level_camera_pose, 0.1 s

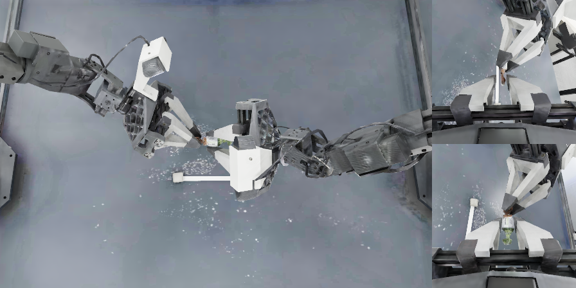R -1 686 215, -79 53 29, -4 -52 85, 20. L -51 689 221, 80 51 -31, 1 -54 -84, 18. Camera 788, -1 96 29, 100 1 0
R500671304421553529496448585020 L487672305580551469501446416018

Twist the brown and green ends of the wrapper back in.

R500671304420553529496448585014 L487672305580550468501446416015
